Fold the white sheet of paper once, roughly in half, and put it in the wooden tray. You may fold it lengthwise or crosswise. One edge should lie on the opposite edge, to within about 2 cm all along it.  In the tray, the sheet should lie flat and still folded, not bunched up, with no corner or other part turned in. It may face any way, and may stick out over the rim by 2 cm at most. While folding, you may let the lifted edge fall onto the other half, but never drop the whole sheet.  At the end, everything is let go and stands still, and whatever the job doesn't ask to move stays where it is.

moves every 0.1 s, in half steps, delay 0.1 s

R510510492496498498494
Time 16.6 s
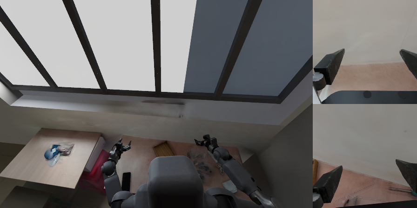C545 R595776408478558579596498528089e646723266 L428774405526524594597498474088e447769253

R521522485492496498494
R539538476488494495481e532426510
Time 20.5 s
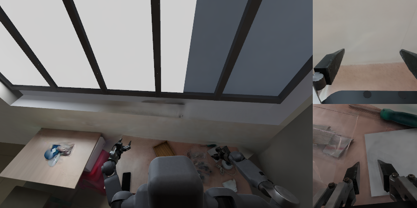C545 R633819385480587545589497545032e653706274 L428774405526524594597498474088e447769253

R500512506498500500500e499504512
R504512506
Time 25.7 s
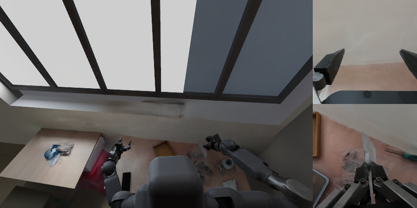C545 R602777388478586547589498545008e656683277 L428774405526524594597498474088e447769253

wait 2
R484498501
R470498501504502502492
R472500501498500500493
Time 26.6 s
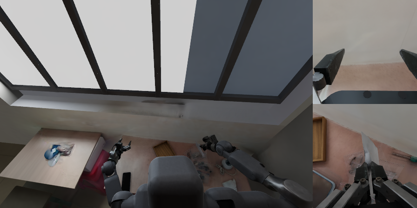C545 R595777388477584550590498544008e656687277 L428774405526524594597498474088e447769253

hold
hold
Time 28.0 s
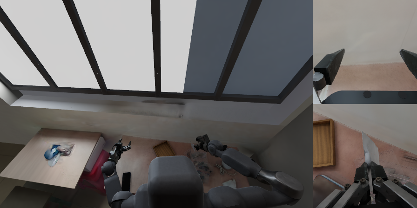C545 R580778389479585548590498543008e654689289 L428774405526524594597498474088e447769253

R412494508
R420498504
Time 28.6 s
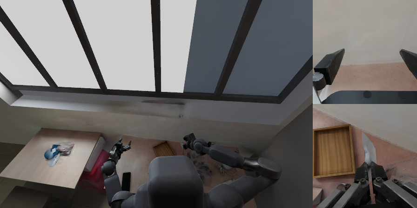C545 R556777390479586547590498543008e646694310 L428774405526524594597498474088e447769253

R426498508500498496493
R426498506
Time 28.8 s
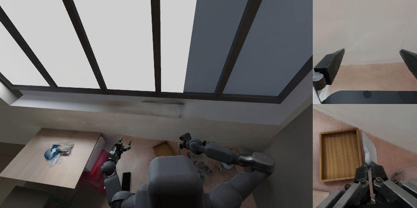C545 R548777391480586547590498543008e643693317 L428774405526524594597498474088e447769253

R422498506498498498493
R424500506
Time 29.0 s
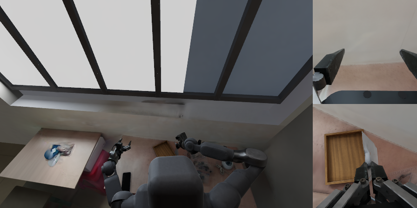C545 R541777391480586546590498543008e638695324 L428774405526524594597498474088e447769253

R423498510e439486571
R428500509e439480565
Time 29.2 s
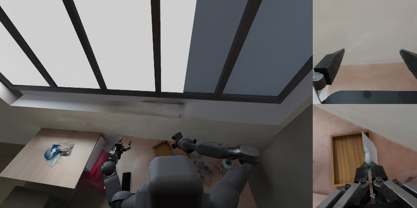C545 R533777391480587546590498543008e632695330 L428774405526524594597498474088e447769253

R432506509
R437512509500500496493
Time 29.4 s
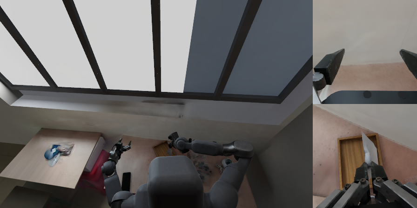C545 R526777392480587546590498543008e626694336 L428774405526524594597498474088e447769253

R446514505
R458518504
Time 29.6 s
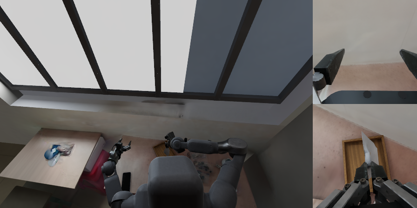C545 R520778393480587546590498543008e621695341 L428774405526524594597498474088e447769253

R468520502e463492526
R476518503e469488523
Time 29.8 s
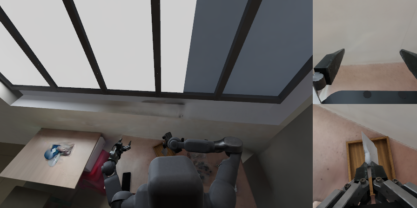C545 R516780393480587546590498543008e617696343 L428774405526524594597498474088e447769253

R482512505
R486510505
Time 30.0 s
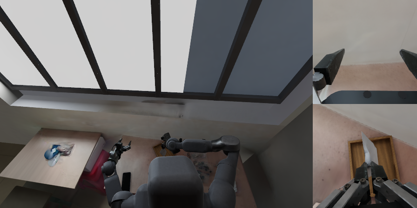C545 R513782393481587545590498543008e614696345 L428774405526524594597498474088e447769253

R490508504
R492510502
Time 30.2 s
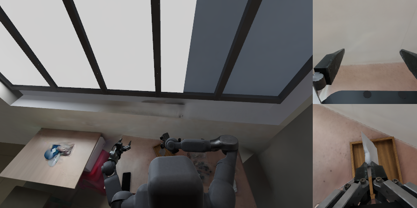C545 R511782393480587545590498543008e612696346 L428774405526524594597498474088e447769253

R494510504
R494512504e483486511
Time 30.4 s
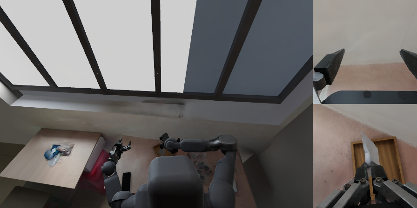C545 R510783393480587545590498543008e611696347 L428774405526524594597498474088e447769253

R494510504e483484511
R498504504
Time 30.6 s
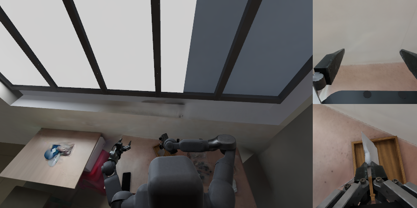C545 R509784393481587545591498542008e610696348 L428774405526524594597498474088e447769253

R502500506
R504500504
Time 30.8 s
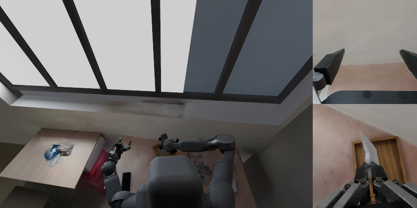C545 R509785393481587545590498543008e609696348 L428774405526524594597498474088e447769253

R504498504
R504498504
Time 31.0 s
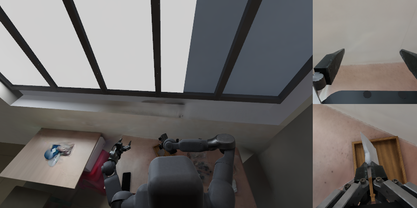C545 R509785393481587545590498543008e609696348 L428774405526524594597498474088e447769253

R504498504
hold
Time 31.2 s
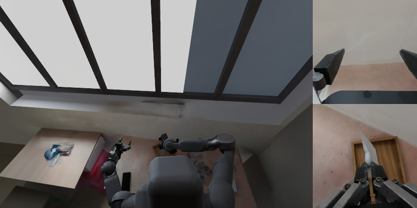C545 R509784393481587546590497543008e609695348 L428774405526524594597498474088e447769253

hold
hold
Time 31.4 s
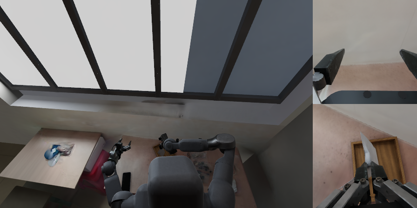C545 R509784393481587546590497543008e609695348 L428774405526524594597498474088e447769253

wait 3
R504504502
R510508506500498500493
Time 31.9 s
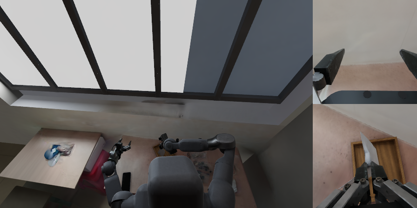C545 R509784393481587546590497543008e609695348 L428774405526524594597498474088e447769253

R527516515
R545520524500498500493
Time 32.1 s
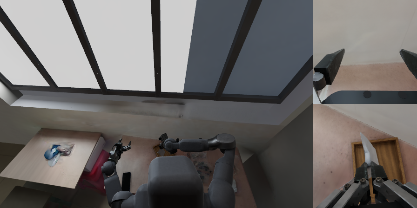C545 R509785394480587546590497544008e610695348 L428774405526524594597498474088e447769253

R559528529
R567536529
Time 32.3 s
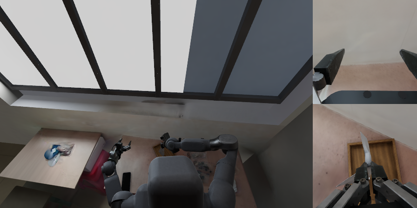C545 R513787397479586546589498545008e613694346 L428774405526524594597498474088e447769253

R545526516
R539536514e512494493
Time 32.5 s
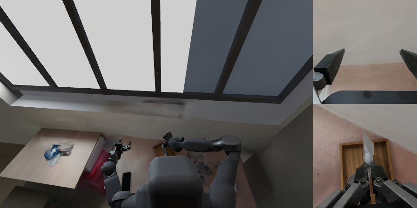C545 R519790400480587546589498545008e616694344 L428774405526524594597498474088e447769253

R539548516e510500492
R541542516
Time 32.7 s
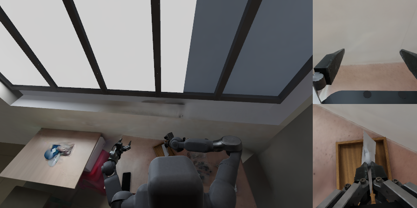C545 R521793401479587545589498545008e617694343 L428774405526524594597498474088e447769253

R531548512
R518562507
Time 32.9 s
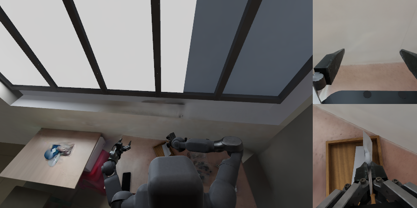C545 R525797403480586546589497545008e618695342 L428774405526524594597498474088e447769253

R496566490
R467554474
